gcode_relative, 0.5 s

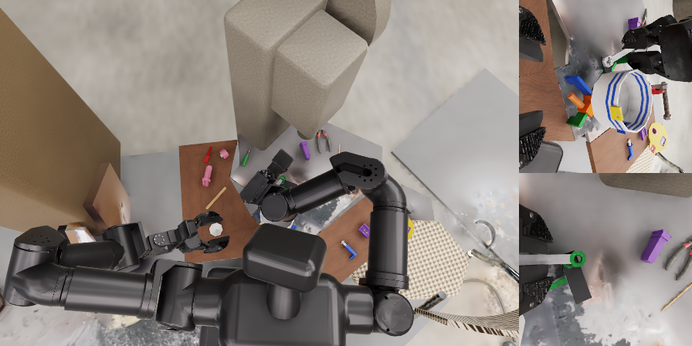R 379 14 122, 31 -25 -92, -63 -78 0, 11. L 218 176 138, 35 -74 -57, -91 -42 0, 55. Camera 20 58 1302, 32 1 -95, 6 -100 1

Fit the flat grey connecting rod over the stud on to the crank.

T1 G91 G1 X6.0 Y-4.8 Z1.0 A0.3 B0.4 C1.6 S0.0
T2 G91 G1 X0.0 Y0.0 Z0.0 A0.0 B0.0 C0.0 S55.0
